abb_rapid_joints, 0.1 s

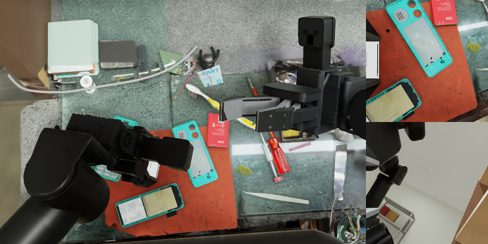R joints -10 -34 28 -90 -70 46 89, 298 -81 310, -25 79 57, 41 62 -67, 58. L joints -3 25 -43 -105 -49 27 -77, 283 57 16, -9 -33 -94, -97 26 0, 52. Camera 157 6 898, 23 -1 -97, -6 -100 0
T_ROB_R: MoveAbsJ [-10.1,-33.5,27.8,-90.2,-69.8,45.8,89.3], vmax, fine, tool0;
T_ROB_R: g_MoveTo 58.3;
T_ROB_L: MoveAbsJ [-2.8,24.6,-42.7,-104.8,-48.7,26.7,-77.1], vmax, fine, tool0;
T_ROB_L: g_MoveTo 52.1;

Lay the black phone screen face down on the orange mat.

T_ROB_R: MoveAbsJ [-10.1,-33.5,27.8,-90.2,-69.9,45.7,89.2], vmax, fine, tool0;
T_ROB_R: g_MoveTo 60.2;
T_ROB_L: MoveAbsJ [-2.8,24.6,-42.7,-104.7,-48.6,26.6,-76.9], vmax, fine, tool0;
T_ROB_L: g_MoveTo 65.9;
